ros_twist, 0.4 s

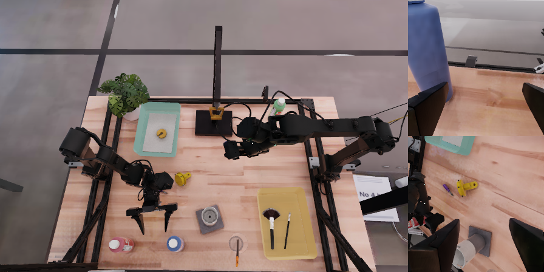R 8 -74 232, 0 58 -82, 33 -77 -54, 49. L -224 202 73, -94 -12 -31, -13 99 0, 76. Camera -296 12 1025, 43 2 -90, 1 -100 -1

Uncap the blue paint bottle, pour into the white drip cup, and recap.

right_twist: {linear: {x: 0.000, y: 0.000, z: 0.000}, angular: {x: 0.00, y: 0.00, z: 0.00}}
right_gripper: {position: 0.050}
left_twist: {linear: {x: 0.012, y: -0.099, z: 0.028}, angular: {x: -0.02, y: 0.16, z: 0.44}}
left_gripper: {position: 0.076}
